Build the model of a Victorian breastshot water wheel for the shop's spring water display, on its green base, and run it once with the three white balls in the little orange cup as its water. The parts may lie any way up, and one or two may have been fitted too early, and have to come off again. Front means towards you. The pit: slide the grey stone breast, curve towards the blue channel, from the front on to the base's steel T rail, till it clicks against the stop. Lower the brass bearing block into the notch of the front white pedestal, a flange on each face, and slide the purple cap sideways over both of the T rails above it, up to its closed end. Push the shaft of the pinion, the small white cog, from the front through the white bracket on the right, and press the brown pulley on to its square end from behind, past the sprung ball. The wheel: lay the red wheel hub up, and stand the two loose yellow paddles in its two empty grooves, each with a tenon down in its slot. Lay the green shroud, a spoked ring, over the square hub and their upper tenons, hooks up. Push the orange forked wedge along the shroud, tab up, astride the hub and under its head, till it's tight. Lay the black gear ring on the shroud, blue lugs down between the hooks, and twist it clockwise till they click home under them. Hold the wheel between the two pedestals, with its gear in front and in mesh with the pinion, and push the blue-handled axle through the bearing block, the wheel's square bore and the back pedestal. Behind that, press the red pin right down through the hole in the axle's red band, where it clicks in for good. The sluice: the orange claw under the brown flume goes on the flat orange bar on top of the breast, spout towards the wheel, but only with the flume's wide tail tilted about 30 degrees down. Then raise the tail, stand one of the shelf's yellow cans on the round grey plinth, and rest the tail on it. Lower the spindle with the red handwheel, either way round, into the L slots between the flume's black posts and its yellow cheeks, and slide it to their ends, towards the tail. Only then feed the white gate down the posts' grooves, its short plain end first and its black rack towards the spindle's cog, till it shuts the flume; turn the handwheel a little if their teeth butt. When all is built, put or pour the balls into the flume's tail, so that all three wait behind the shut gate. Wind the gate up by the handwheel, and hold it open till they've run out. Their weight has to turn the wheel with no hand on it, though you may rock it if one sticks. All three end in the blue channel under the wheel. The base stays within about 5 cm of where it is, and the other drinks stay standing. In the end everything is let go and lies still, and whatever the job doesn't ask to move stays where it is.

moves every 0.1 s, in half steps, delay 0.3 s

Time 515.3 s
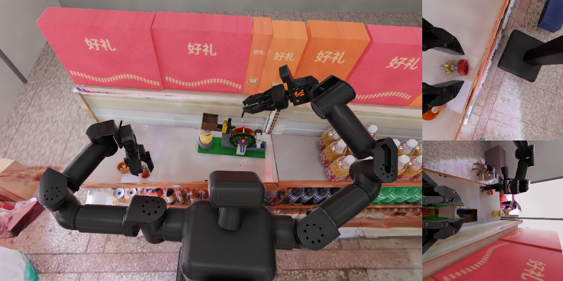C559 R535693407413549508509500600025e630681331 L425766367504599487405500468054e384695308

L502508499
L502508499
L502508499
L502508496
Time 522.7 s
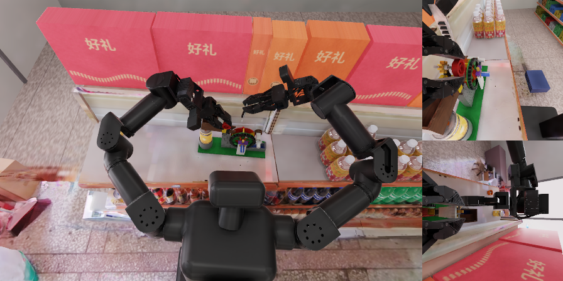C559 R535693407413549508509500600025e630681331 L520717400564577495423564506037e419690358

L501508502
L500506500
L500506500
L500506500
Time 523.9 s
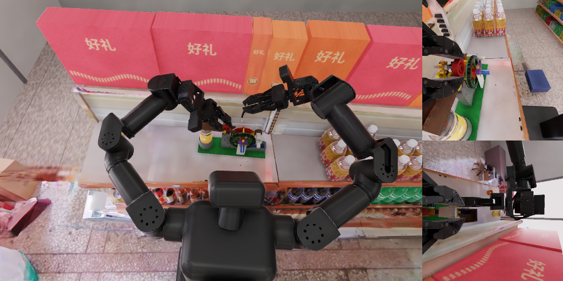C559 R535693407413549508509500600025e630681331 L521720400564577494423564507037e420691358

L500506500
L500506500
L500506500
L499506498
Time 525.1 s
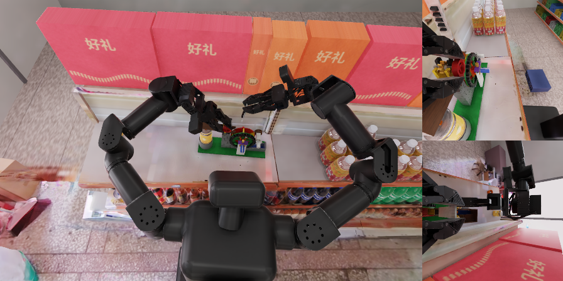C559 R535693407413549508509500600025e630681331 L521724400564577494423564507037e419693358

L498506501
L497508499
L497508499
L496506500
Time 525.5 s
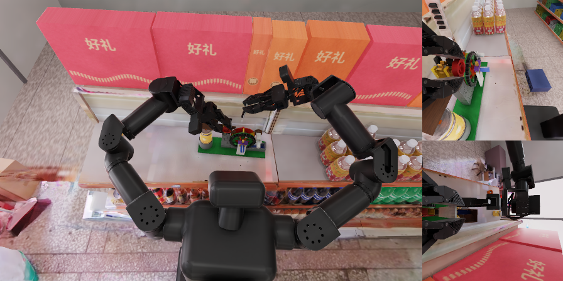C559 R535693407413549508509500600025e630681331 L521725400564577494423564507037e419693358

L500500500
hold
hold
hold
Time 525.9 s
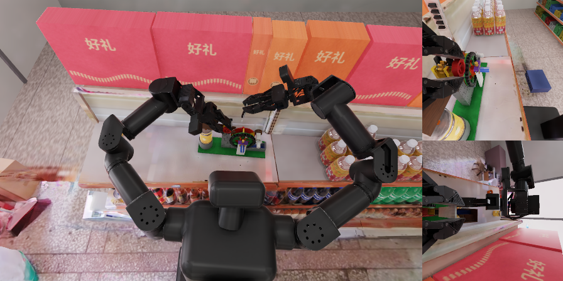C559 R535693407413549508509500600025e630681331 L521725400564576494424565507037e419693358

hold
L497500499
L494500499
L493500500
L491500501
L491500501
L491500501
L491500501
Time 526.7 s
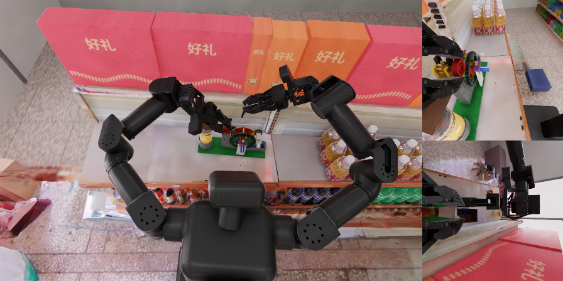C559 R535693407413549508509500600025e630681331 L521725400564577495423564507037e419693358

L489500502
L489500502
L491500501
L491500501
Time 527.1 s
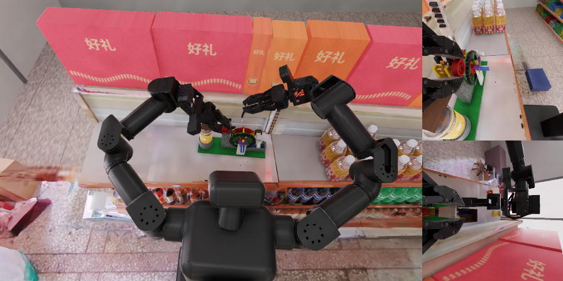C559 R535693407413549508509500600025e630681331 L519725400564577495423564507037e418693357

L491500501
L491500501
L494500502
L500500500
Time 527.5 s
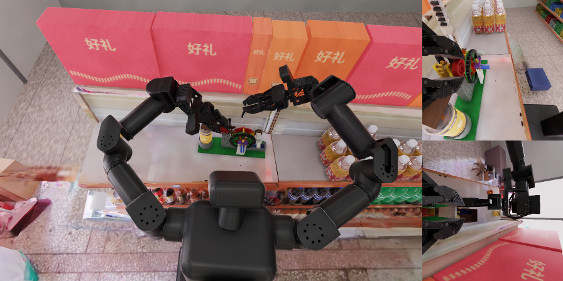C559 R535693407413549508509500600025e630681331 L518725400563577495423564507037e418693357

hold
hold
hold
hold
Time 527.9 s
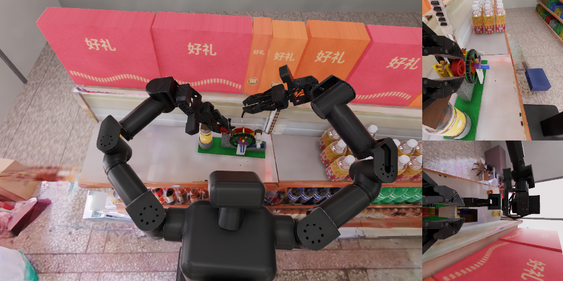C559 R535693407413549508509500600025e630681331 L518725400564577494423564507037e418693357

L498500501500500500514
L500500500500500500513
L500500500500500500510
hold
hold
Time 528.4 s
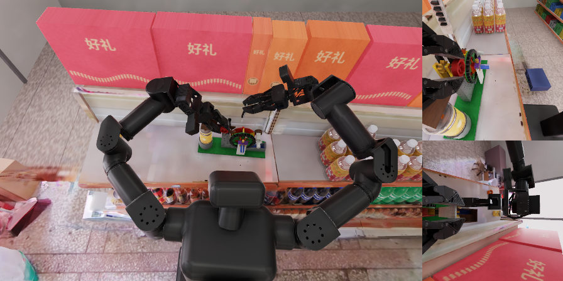C559 R535693407413549508509500600025e630681331 L518725400564577495423564507042e418693357

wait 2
L471464499
L443430500
L433406502502500499517
L436404496503500498517
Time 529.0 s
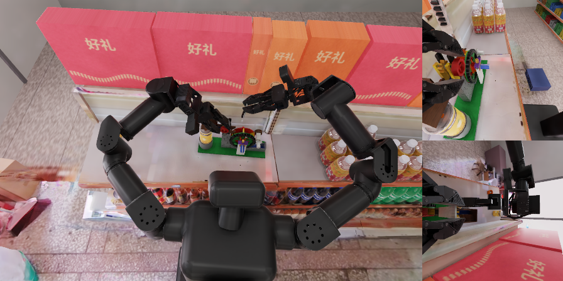C559 R535693407413549508509500600025e630681331 L517724400563577494423563507048e417692357

L437404490503498498513
L436404488502498499505
L462440496
L489476502
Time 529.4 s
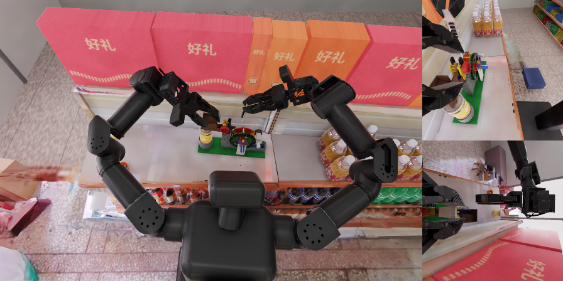C559 R535693407413549508509500600025e630681331 L504708398563577493423563507062e413687353

hold
hold
L494506502500498500500e495502496
L472532508497488507500e480512484
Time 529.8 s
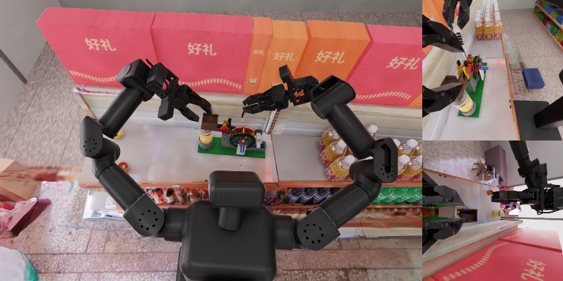C559 R535693407413549508509500600025e630681331 L497698397563577494423563507065e410684350

L440568517491474515500e461524468
L409600520488462522500e446534451
L380624516485452528500e436538432
L356638504484446531500e431536413
L334646489485440536500e430532397
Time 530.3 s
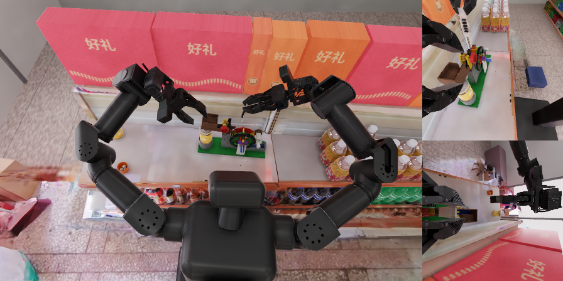C559 R535693407413549508509500600025e630681331 L489707400558582499418558494065e405686346

L320644469485436540500e436524384
L313630450488438541500e445514376
L314610433492440540500e457502371
L319588420495442541500e469490373
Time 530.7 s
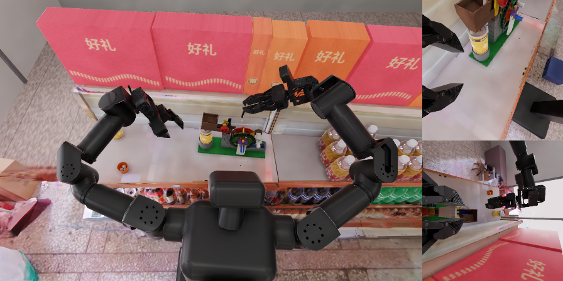C559 R535693407413549508509500600025e630681331 L459735401534594509418534454065e392693328

L340558414498450539500e483480383
L360538416499458536500e493472398
L388524424500466531500e500470417
L420510441501474523500e504476439
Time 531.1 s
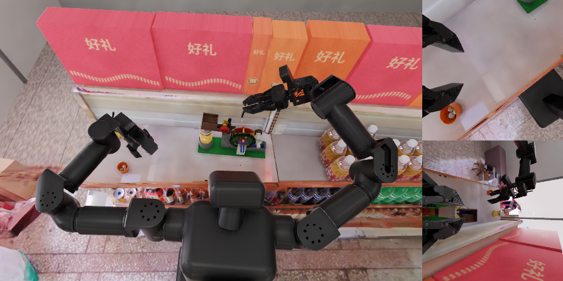C559 R535693407413549508509500600025e630681331 L421755388500599513439510421065e384693304

L453502463500486514500e504484465
L481500486500496507500e502492485
L493500497
hold
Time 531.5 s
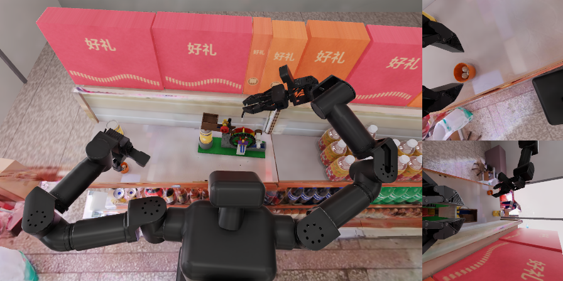C559 R535693407413549508509500600025e630681331 L401759375479597511457501410065e383688288

hold
hold
hold
hold
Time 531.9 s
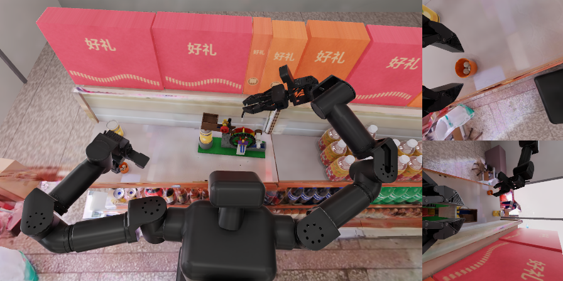C559 R535693407413549508509500600025e630681331 L399760374477597510458500409065e383687287

hold
R474500504e490502514
R426504506e470504535
R411504502e465504541
R451502493e479502523
R489498498
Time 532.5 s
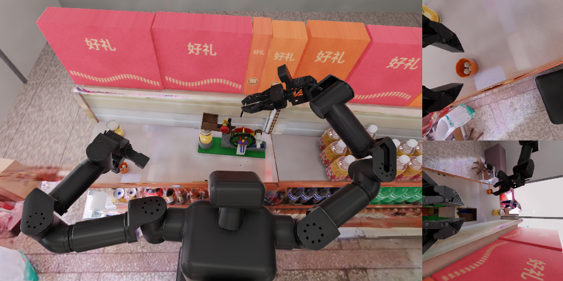C559 R532693408414549509510500599025e629681332 L399759374476597511458500409065e383687287

hold
hold
hold
R499502498
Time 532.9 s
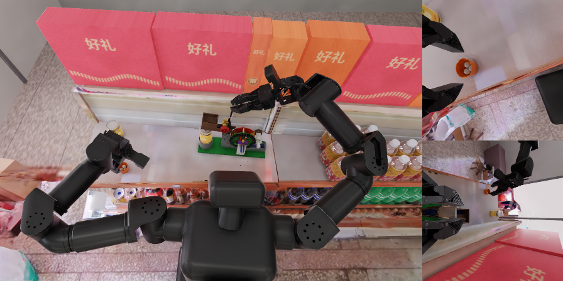C559 R523693408413549508509500600025e625682337 L399759374476597511458500409065e383687287

R497506499
R497508499
R499508498500502500490
R499508498
R499508498
R499508498
R500508500
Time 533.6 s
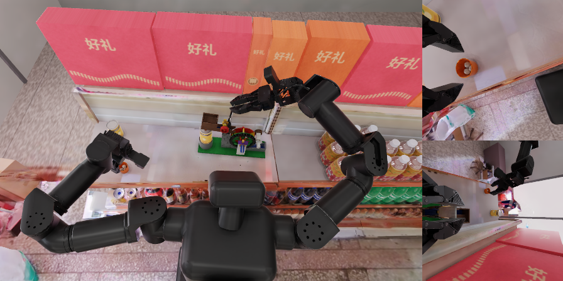C559 R523695408413549509510500600025e625683337 L399759374476597511458500409065e383687287

R500508500
R500510500
R500510500
R500510500
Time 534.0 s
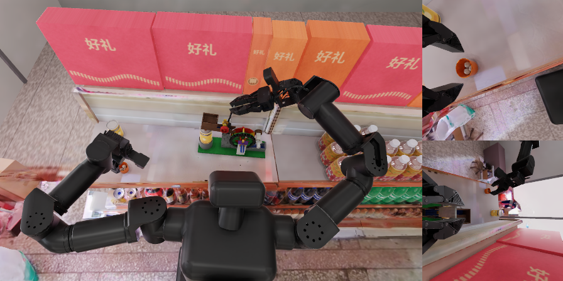C559 R522696407413549508510500600025e625683336 L399759374476597511458500409065e383687287

R500512500
R500512500
R500512500
R500510500
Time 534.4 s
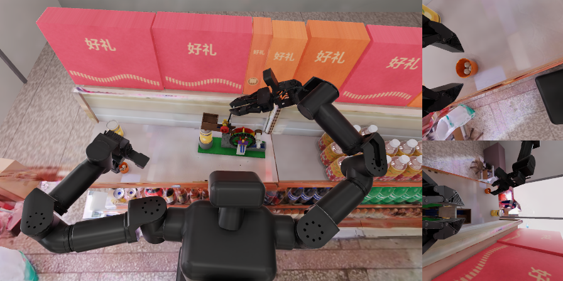C559 R522697407413549509510500600025e625684336 L399759374476597511458500409065e383687287

R500510500
R500512500
R500512500
R500514500
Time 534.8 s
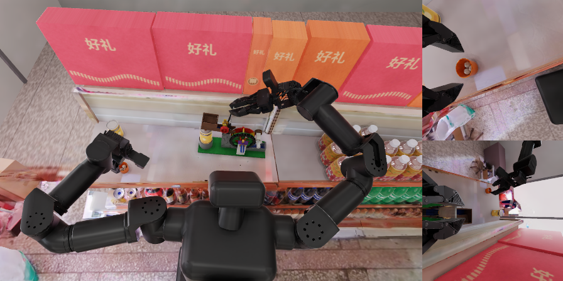C559 R522699407413549509510500600025e626685336 L399759374476597511458500409065e383687287

R500510500
R500510500
R500510500
R500512500
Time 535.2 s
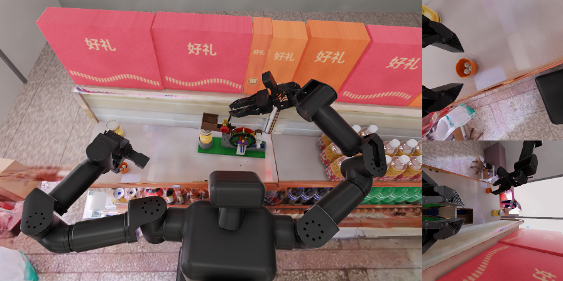C559 R522700408413549509510500600025e626685336 L399759374476597511458500409065e383687287

R500514500
R500510500
R500510500
R499512498
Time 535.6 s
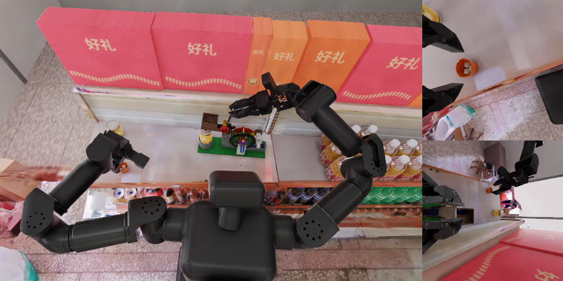C559 R522702408413549509510500600025e626686336 L399759374476597511458500409065e383687287

R499514498
R500512500
R500510500
R500510500
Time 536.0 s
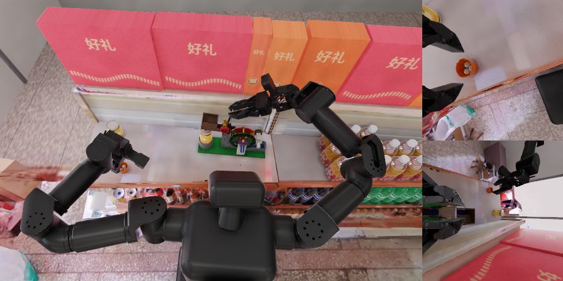C559 R522703408413549509510500600025e626687336 L399759374476597511458500409065e383687287

R500512500
R500512500
R499512498
R500510500
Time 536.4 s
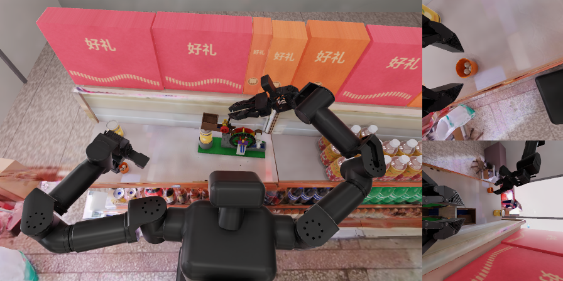C559 R522704408413549509510500600025e626687336 L399759374476597511458500409065e383687287

R500510500
R500512500
R499512498
R499514498
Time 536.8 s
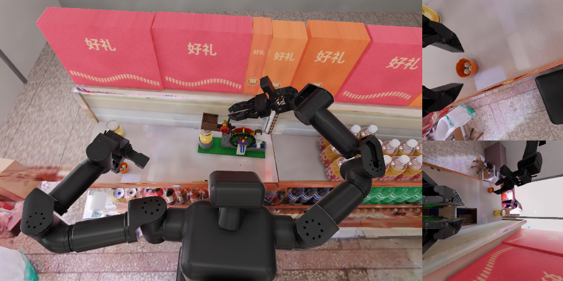C559 R521706408413549509510500600025e626688336 L399759374476597511458500409065e383687287

R500512500
R500512500
R500512500
R499512498
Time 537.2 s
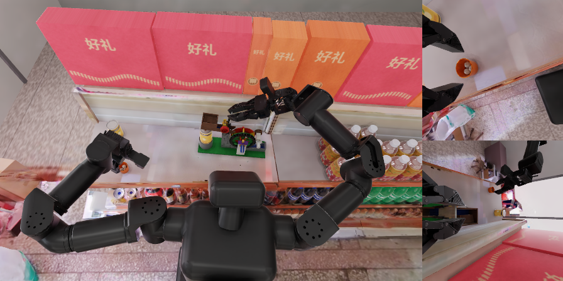C559 R521707408413549509510500600025e626689336 L399759374476597511458500409065e383687287

R499514498
R499512498
R500512500
R500512500
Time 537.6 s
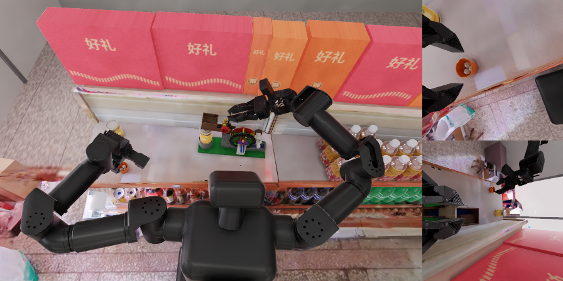C559 R521709408413549509510500600025e627689336 L399759374476597511458500409065e383687287

R500514500
R499514498
R499512498
R499510498
